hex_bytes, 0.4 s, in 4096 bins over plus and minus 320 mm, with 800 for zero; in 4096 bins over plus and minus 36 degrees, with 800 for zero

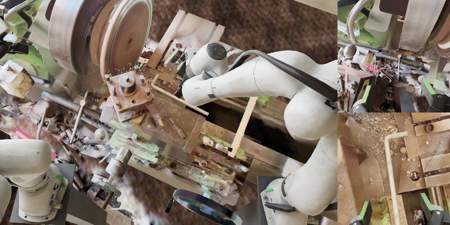R 79 1137 641, -27 95 15, 50 0 87, 88. L -499 855 612, 2 88 47, 100 0 -5, 87. Camera 1255, 2 91 42, 100 -2 0

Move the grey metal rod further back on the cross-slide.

7FF7E88B980080080071F800800800800800800012
